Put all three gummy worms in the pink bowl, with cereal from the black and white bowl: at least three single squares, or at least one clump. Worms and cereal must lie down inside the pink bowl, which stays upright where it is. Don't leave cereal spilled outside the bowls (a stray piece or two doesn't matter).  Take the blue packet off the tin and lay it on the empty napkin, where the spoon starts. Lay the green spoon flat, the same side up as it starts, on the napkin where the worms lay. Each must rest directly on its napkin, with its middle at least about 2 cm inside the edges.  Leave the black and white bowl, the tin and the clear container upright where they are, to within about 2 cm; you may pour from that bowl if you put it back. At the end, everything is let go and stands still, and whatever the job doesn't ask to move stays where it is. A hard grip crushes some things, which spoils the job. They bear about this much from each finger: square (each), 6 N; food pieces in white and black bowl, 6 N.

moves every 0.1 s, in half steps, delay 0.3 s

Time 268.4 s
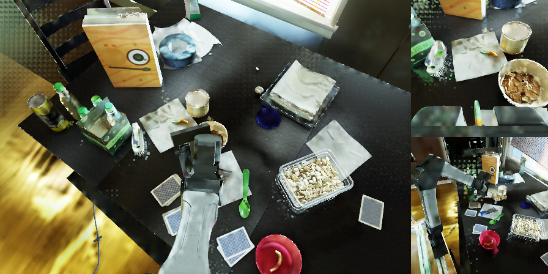C560 R491673329473564572595505530006

R582476440501560498500
R581480435499560497500
R577488428494560498500
R575492421492558498500
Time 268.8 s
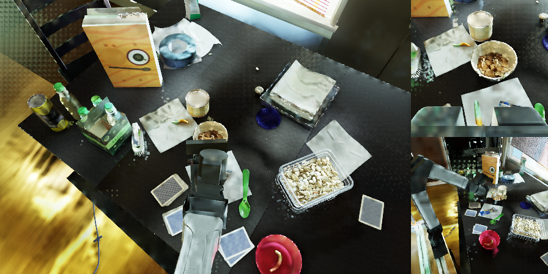C560 R500672320494566575600505503006

R574496418492556500500
R575500415492556500500
R573502414492554500500
R569504415492552500500
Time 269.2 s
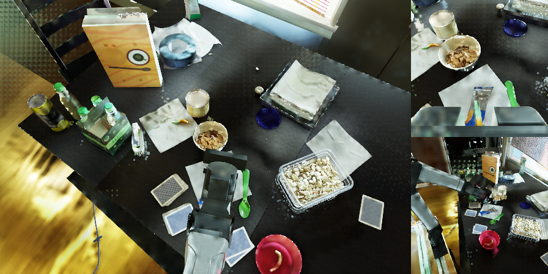C560 R510671311515568572597504476006

R567504414492548500500
R567504414492546500500
R565506413492542498500
R562508415492538498500
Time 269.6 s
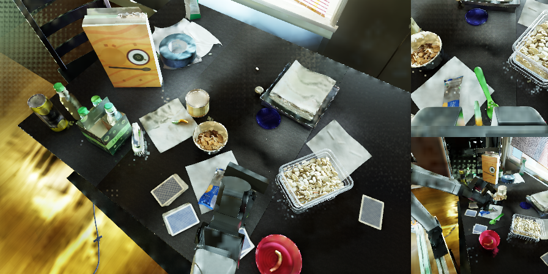C560 R521672300532571563588503452006

R560512416492534498500
R559512418494532498500
R557516419497522497500
R554516422497514497500
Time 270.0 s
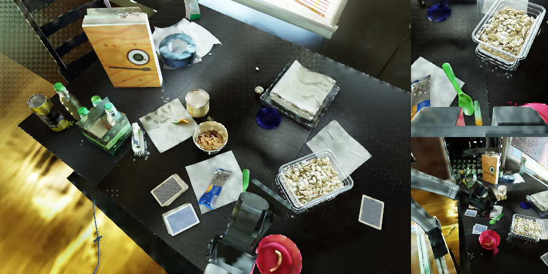C560 R531675288543573552576501435006

R549518436
R543514457504494493500
R528504484509488492500
R520508498509486492500
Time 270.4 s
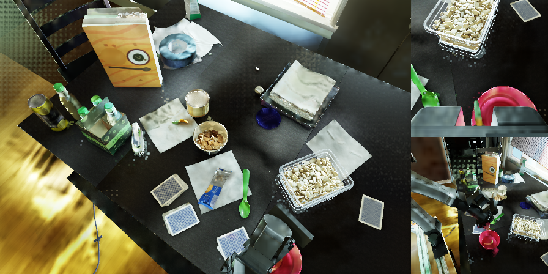C560 R540680274550577540564499423006

R515510507509486492500
R512510508507490492500
R509514505506492494500
R508512507506492494500
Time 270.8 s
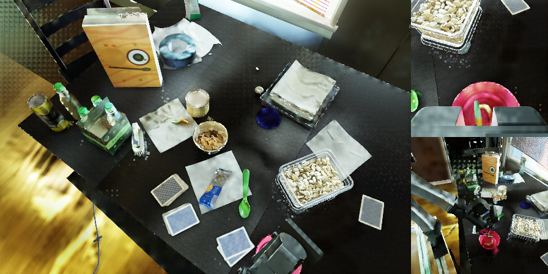C560 R544684268550577540564499423006

R508512509506494494500
R508510507504494495500
R508510507504494495500
R508510507504494495500
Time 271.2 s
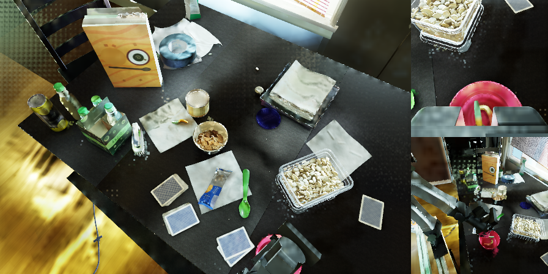C560 R544687268550576542565499424006

R506508506504494495500
R506502506504494495500
R506496506506494495500
R506494506506494495500
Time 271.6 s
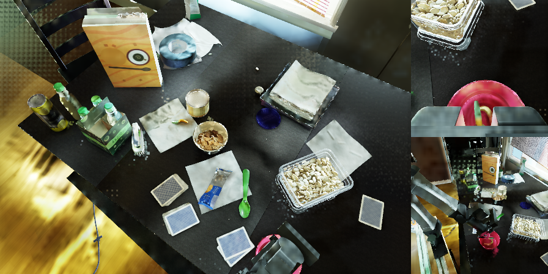C560 R544690268550576542565499424006

R505496504504494495500
R503496503503494497518
R503496503501496496518
R503494503503498497510
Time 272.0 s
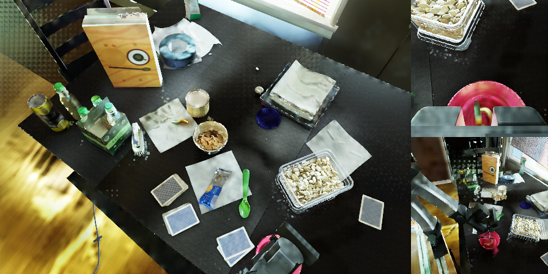C560 R545691269550575543566499424006

R502496501
hold
hold
R501494503
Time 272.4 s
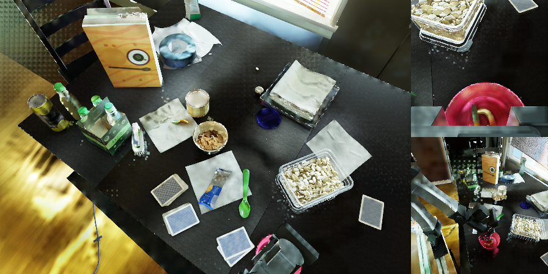C560 R545691269550574544567499426024

R501494503
R501496503
R502496501
R502496501
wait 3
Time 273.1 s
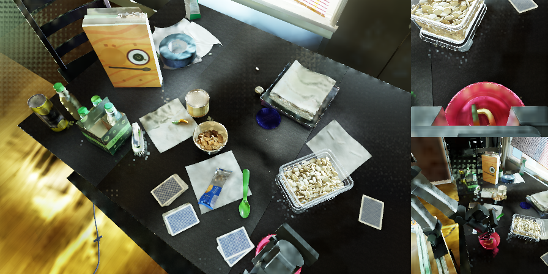C560 R545691269550574545567499426024

hold
R500488500
R500476500
R500462500
R499456497
R500450500
R500446500
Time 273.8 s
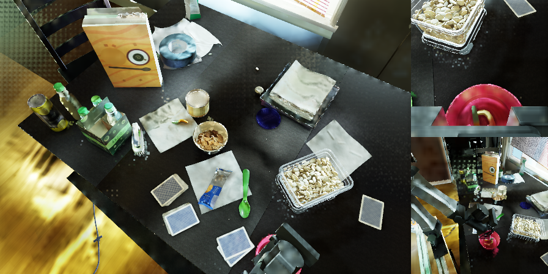C560 R545689269551573546567499426024

R493456502494500505500
R488466505494500506500
R473474519494500506500
R461474536494502506500
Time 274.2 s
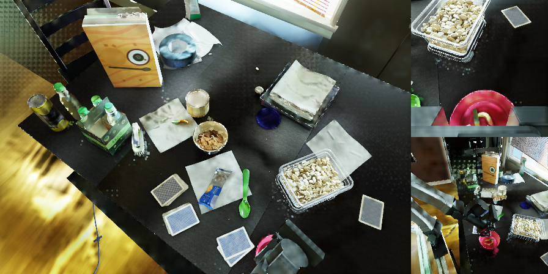C560 R546681270553571547567499426024

R454470553496504505500
R459468558497508501500
R461474559498512499500
R461484557496514501500
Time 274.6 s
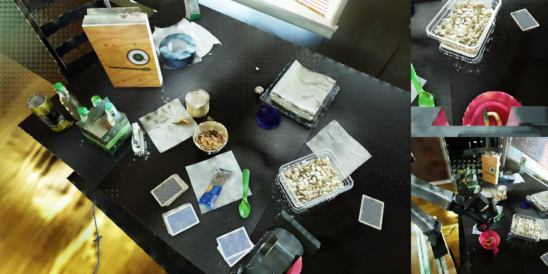C560 R541677275549573548570500429024

R462492555496516501500
R464492556497516497500
R465490558499514496500
R466490563502514494500
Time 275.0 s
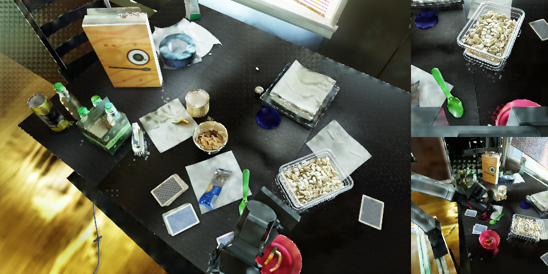C560 R533672287548571552572501431024

R467488565502514494500
R466488567502514492500
R466488569505512491500
R466490569505512491500
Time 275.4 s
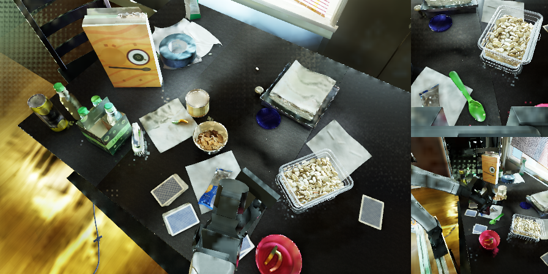C560 R525671297549570552572501431024

R465490571505512491507
R465490577507512490507
R465488577509510490509
R463492577510510488500
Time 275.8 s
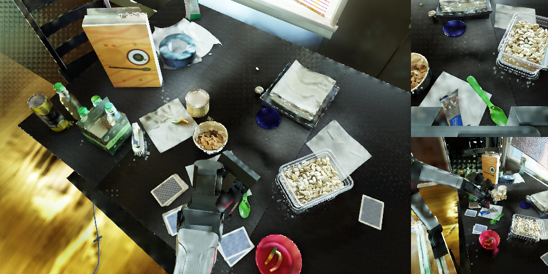C560 R517670308551567554573500431025

R463492578510510488507
R462492582512508489500
R461490584512508489507
R463492585514508490505
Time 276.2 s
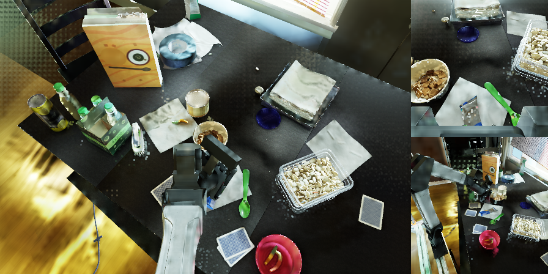C560 R509670319553564556573500431036

R461496584512508489507
R459498584512508489500
R459502584512508489506
R458504581512508489500
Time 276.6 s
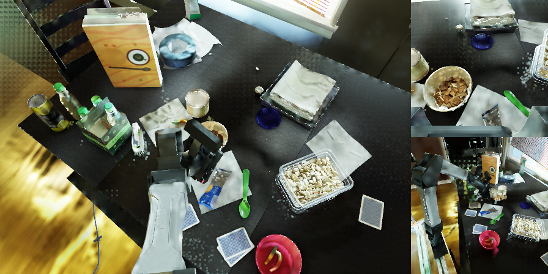C560 R502669331555559559573500432044

R458508581512508489500
R458510581509506490500
R458512579509506490500
R457516577509506490500
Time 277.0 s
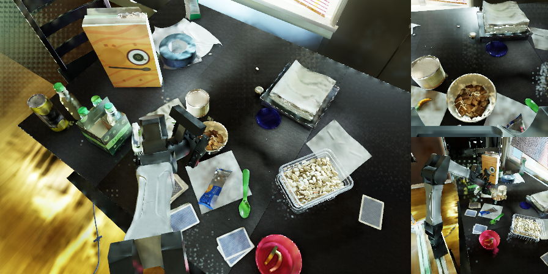C560 R494670343557554562573500432051

R458522573507506490500
R457530570505506491500
R460538569503506490500
R461544565500506492500
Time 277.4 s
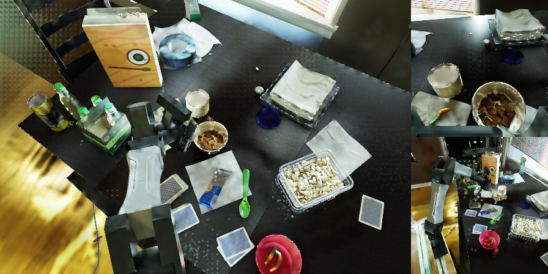C560 R487670357559549565574501433051

R466554556497506491500
R471558545494506492500
R481556528492506493500
R486558517490506493500
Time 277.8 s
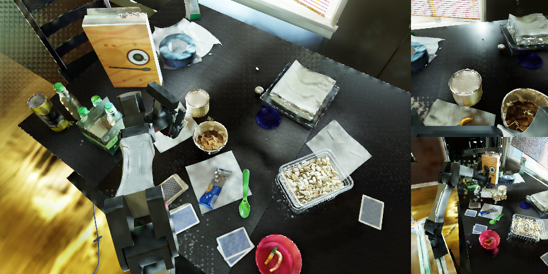C560 R480673370559544568574504433051

R491556510490506493500
R491554508492506493500
R491554503491506495500
R491552501491506495500
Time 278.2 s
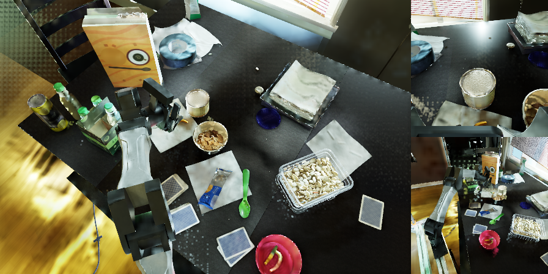C560 R477677377560543568574504433051

R492544498491504495500
R495544496491504495500
R495546494493504496500
R494548498493504496500
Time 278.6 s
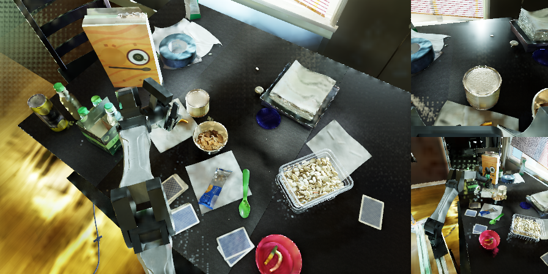C560 R476681380560543567574503432051

R495550496493504496500
R495546496493504496500
R496540492494504494500
R496532492493504496500
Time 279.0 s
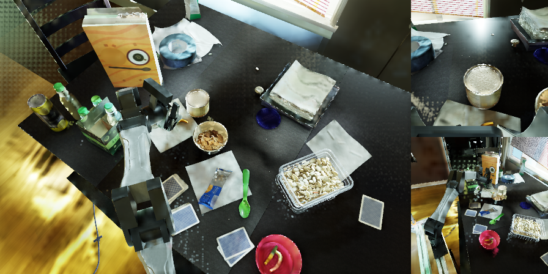C560 R476682381560543567574503432051

R496530492495504496500
R497530491495504496500
R497534491493504496500
R497530491495504496500
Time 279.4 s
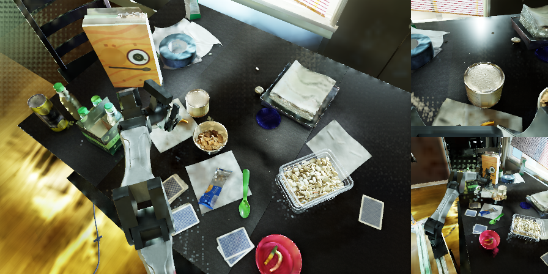C560 R475684381560543567574503432051

R499524491495504496500
R500510494
hold
R501492503
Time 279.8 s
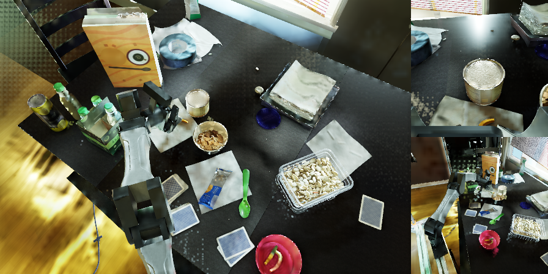C560 R475687380561544566573500432051

R501492503
R501496503
R501496503
R501496503
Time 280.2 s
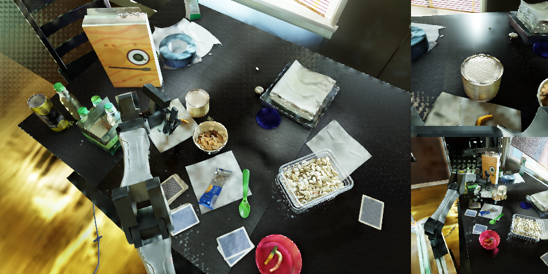C560 R475688380563544564572499431051

R501496503
R499496502
R501496503
R501496503
R507504511
R513512519
R514524523
R515538517
R520548510492498498500
R517546505492496498500
R511538504494496498500
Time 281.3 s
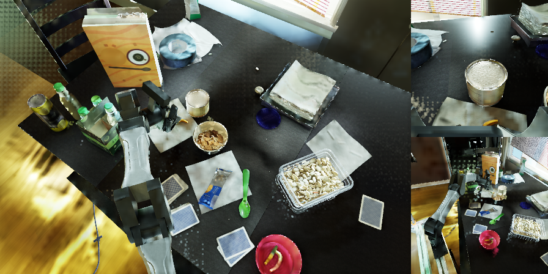C560 R475687382562542566572502430051

R505532504496494499500
R503534505496494499500
R502542501494494500500
R503550497492494500500
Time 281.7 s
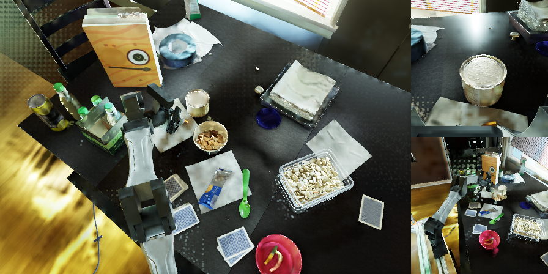C560 R477691383564542565571501430051

R504550495492496500500
R504548495492496500500
R504546495492496500500
R504542495492496500500
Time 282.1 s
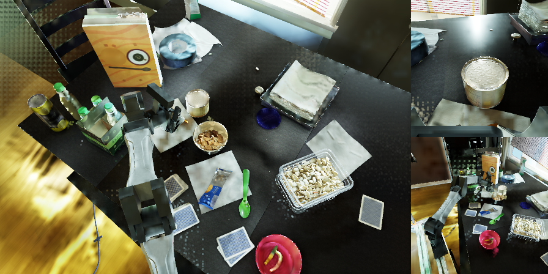C560 R477691384563541565571502430051

R504540495492494500500
R504538495492494500500
R504536495492496500500
R503520499
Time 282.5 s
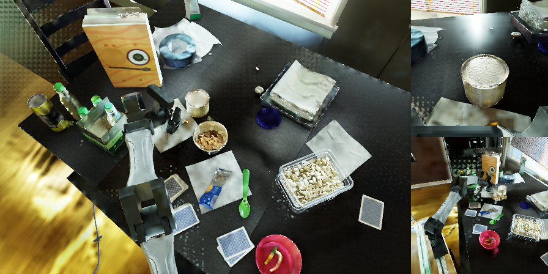C560 R477692384563542565571502430051

R499506502
R497494503
R497494503
R497494503
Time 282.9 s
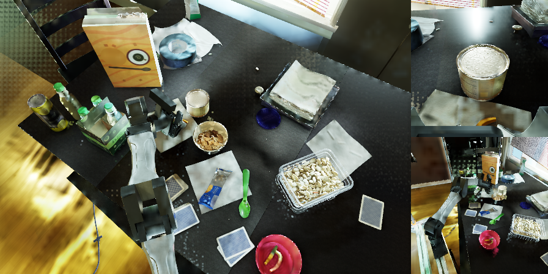C560 R478698383563544564572499431051

R497496503
R497496503
R497496501
R500496500
R500496500
R500496500
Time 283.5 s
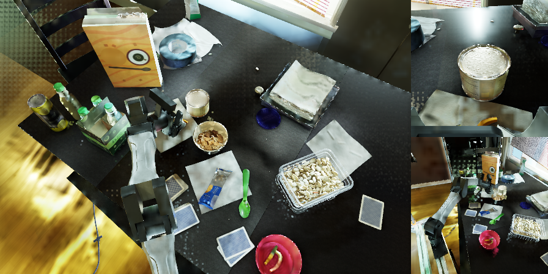C560 R477697383562544565573499431051

R500496500500500500495
R500496500500500500495
R501498498500500500495
R501498498501500498495
R501498498500500500495
R501498498500500500495
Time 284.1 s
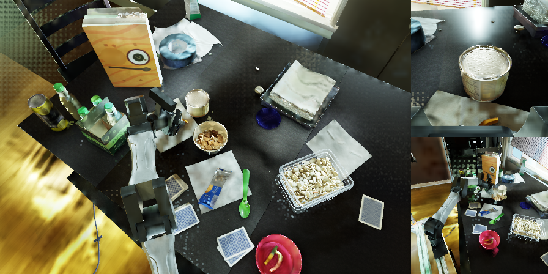C560 R477697383562544565573500431044

R501498498500500500495
R501500498500500500495
R501498498500500500495
R501498498500500500495
